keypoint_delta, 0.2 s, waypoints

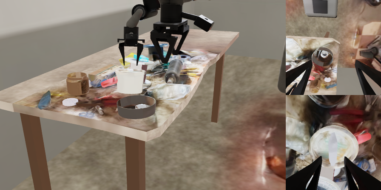R -51 309 1083, -4 98 -19, -100 -5 -5, 46. L 73 201 779, 0 100 0, -39 0 -92, 89. Camera 434, 0 38 92, 100 1 0

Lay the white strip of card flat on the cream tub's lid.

R499463507505501502497501502 L502501501500500499500500499
